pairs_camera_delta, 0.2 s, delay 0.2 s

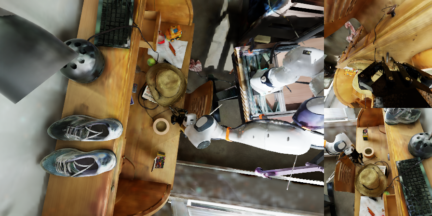R 89 23 924, -36 -49 79, -77 63 4, 22. Camera 944, 0 -6 -100

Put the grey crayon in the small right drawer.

position x=-3 y=+1 z=+4 rotation rx=+0.0 ry=-0.2 rz=-0.1 grip=+1
